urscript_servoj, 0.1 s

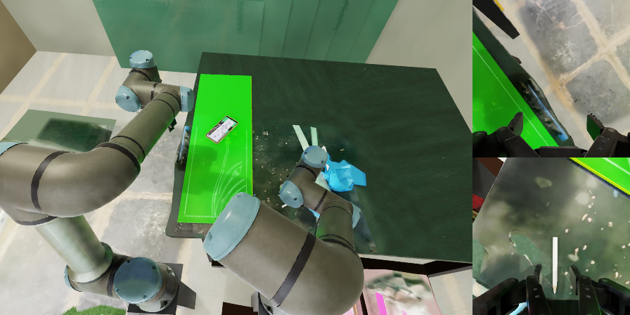R joints 58 -97 141 -134 -91 28, 347 -283 46, 0 -1 -100, 86 51 0, 42. L joints 82 -76 95 -109 -90 28, 586 271 181, 0 0 -100, 57 82 0, 87. Camera -81 -40 989, 54 0 -84, 5 -100 3
servoj([1.0086, -1.6975, 2.4645, -2.3462, -1.5856, 0.4859]) # right
rq_move(133) # right
servoj([1.4335, -1.3258, 1.6518, -1.9054, -1.5780, 0.4854]) # left
rq_move(2) # left

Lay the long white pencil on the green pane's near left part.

servoj([1.0089, -1.6886, 2.4691, -2.3590, -1.5858, 0.4865]) # right
rq_move(132) # right
rq_move(0) # left
